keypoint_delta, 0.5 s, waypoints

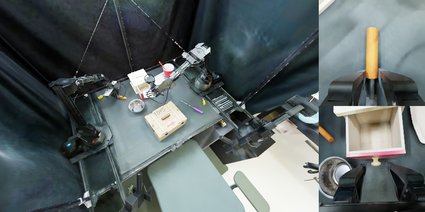R -83 763 576, -38 80 46, 87 15 46, 44. L -356 822 604, 34 94 -9, -26 0 -97, 17. Camera 837, 0 85 52, 100 0 0

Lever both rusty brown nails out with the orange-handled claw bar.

R623428568480493475475495499 L547355480524495529511494497
